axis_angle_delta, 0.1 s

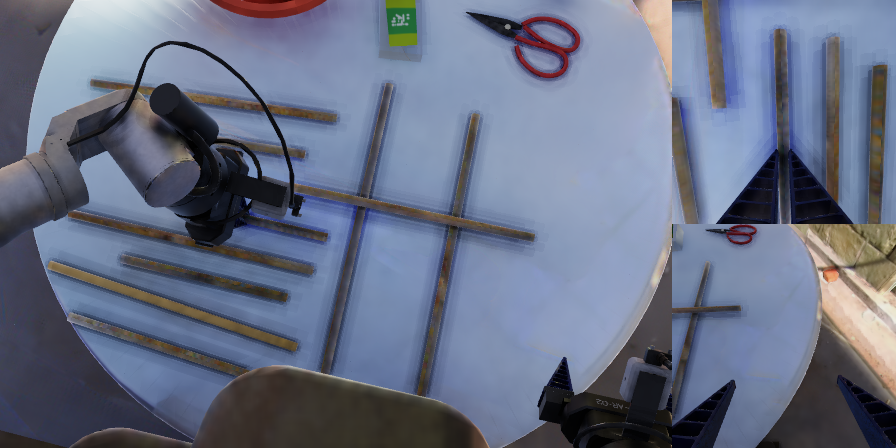R 244 -315 131, 71 0 -71, 1 -100 0, 103. L 356 160 14, -1 -33 -94, -100 2 0, 11. Camera 136 -15 1143, 21 5 -98, 21 -98 0

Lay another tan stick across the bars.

right position: 0.0 0.0 0.0; gripper: 10.3
left position: 0.0 -0.1 0.1; rotation: -0.60 -0.80 -0.02 0.2; gripper: 0.0
